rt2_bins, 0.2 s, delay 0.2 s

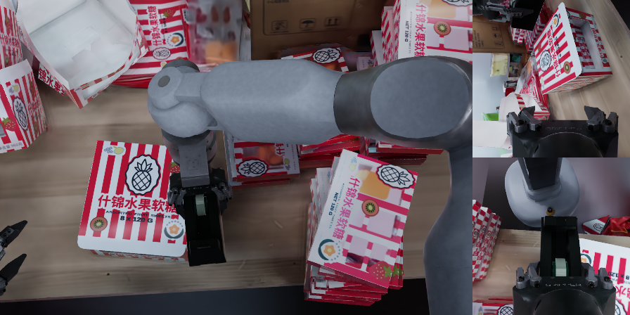R 451 -72 206, -26 7 -96, 28 96 0, 64. L 524 230 224, 54 -66 -53, -34 41 -85, 84. Camera 148 -7 1191, 36 -15 -92, -40 -92 0

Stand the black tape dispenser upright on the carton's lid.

0 159 152 126 128 128 103 181 128 128 128 128 128 128 42
